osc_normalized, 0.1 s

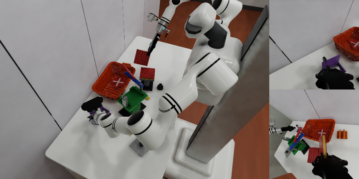R 328 -181 214, 24 57 -79, 38 -80 -46, 15. L 470 274 84, 60 -38 -71, -54 -84 -1, 0. Camera 59 662 912, 25 -59 -77, -92 -39 0

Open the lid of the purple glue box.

[0.138, -0.056, -0.075, -0.159, 0.032, -0.072, 1.00, 0.000, 0.000, 0.000, 0.000, 0.000, 0.000, 1.00]
